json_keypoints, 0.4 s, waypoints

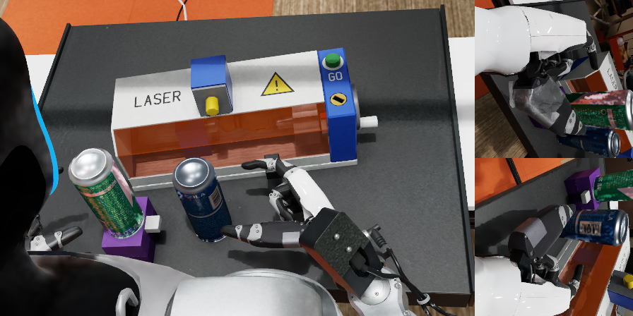R 272 -51 82, 14 98 -11, 99 -14 1, 82, tips 12 54 185, 0 154 183, -11 83 117, -28 85 117, -46 87 119. L 226 143 147, 48 -87 -9, -87 -48 -1, 82, tips 7 -51 187, -3 -152 182, -16 -83 118, -33 -83 117, -51 -87 118. Camera -117 -199 740, 55 19 -81, 11 -98 -16
{"right": {"points": [256.1, -168.9, 95.7, 221.9, -43.9, 81.4, 322.8, -57.7, 82.5], "thumb": [11.7, 53.6, 185.3], "index": [0.5, 153.8, 182.9], "middle": [-10.7, 82.6, 116.5], "ring": [-28.0, 84.6, 116.9], "little": [-46.0, 87.2, 119.1]}, "left": {"points": [167.9, 247.6, 157.2, 181.4, 118.5, 145.9, 270.5, 167.9, 147.3], "thumb": [6.6, -50.9, 187.2], "index": [-3.1, -151.9, 181.5], "middle": [-15.6, -83.4, 117.7], "ring": [-33.0, -83.3, 116.8], "little": [-50.8, -87.1, 117.9]}}

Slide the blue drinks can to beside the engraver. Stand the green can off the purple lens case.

{"right": {"points": [255.4, -168.4, 94.9, 222.0, -43.8, 80.4, 320.4, -56.8, 81.4], "thumb": [11.7, 53.5, 185.3], "index": [0.5, 153.8, 182.8]}, "left": {"points": [163.1, 248.0, 157.3, 179.8, 119.6, 145.8, 266.1, 169.5, 147.0], "thumb": [6.6, -50.7, 187.2], "index": [-3.1, -152.0, 181.5]}}
